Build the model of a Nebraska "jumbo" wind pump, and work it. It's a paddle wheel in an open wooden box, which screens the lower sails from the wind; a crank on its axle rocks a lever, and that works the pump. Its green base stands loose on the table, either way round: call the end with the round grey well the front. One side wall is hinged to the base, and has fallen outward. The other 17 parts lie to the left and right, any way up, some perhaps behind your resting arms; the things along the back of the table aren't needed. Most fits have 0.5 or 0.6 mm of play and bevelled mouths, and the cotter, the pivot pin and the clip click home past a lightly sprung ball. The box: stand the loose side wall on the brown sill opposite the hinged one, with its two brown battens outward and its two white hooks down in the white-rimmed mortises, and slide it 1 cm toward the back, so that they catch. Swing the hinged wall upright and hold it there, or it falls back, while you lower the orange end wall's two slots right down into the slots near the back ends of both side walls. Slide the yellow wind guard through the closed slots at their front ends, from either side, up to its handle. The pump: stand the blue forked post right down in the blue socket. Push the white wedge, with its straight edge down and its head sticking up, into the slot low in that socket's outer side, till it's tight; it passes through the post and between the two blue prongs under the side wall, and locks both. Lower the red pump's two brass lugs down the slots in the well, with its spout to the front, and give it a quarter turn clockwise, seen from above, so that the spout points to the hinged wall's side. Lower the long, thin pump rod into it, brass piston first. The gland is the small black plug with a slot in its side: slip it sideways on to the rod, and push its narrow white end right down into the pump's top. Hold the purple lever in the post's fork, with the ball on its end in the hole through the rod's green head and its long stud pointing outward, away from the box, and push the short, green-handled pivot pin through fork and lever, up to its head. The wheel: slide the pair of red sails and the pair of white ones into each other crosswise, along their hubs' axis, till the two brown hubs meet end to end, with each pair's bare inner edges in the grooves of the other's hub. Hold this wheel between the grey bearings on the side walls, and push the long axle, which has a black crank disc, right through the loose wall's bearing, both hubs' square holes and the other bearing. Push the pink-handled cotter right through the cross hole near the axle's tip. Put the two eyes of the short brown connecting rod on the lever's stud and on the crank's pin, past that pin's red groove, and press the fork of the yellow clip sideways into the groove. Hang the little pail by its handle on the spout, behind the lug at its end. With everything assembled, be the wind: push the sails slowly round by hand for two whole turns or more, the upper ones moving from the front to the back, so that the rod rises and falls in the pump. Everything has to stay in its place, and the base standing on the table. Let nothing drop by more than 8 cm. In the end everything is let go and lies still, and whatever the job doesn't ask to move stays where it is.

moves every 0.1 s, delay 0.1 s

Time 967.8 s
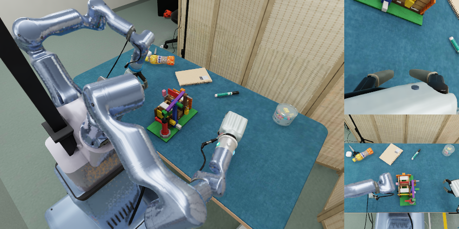C548 R546652377484582554547458578026e495598279 L458664451556583492425554538029e424571450

L503499472491483498490
L503499473491483497490
L503500474491483497490
L504501474491483497490
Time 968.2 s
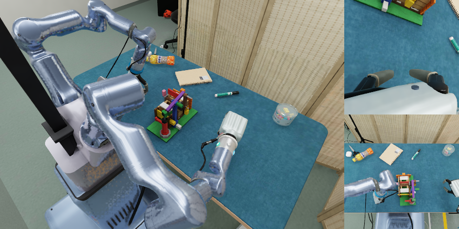C548 R546652377484582554547458578026e495598279 L460663440561579497421561512029e423573451

L505501474491483497490
L506501475491483497490
L507502475491483497490
L507502476491483497490
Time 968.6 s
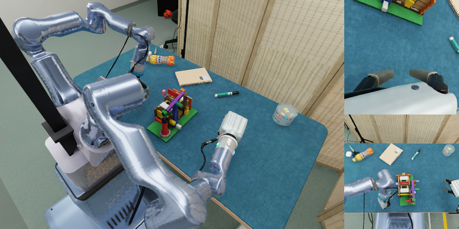C548 R546652377484582554547458578026e495598279 L463663431564576504425564484029e421575452

L507503477491483497490
L508504478491483497490
L509504478491483497490
L510505479491484497490
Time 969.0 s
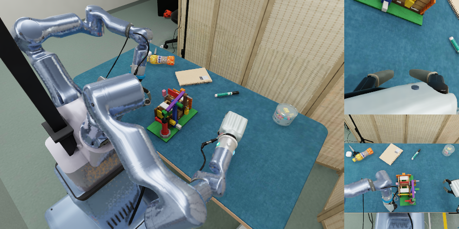C548 R546652377484582554547458578026e495598279 L466664422566575512435564459029e418579453

L510506480491485497490
L508507484492486498490
L507507486493488498490
L506508488495490498490
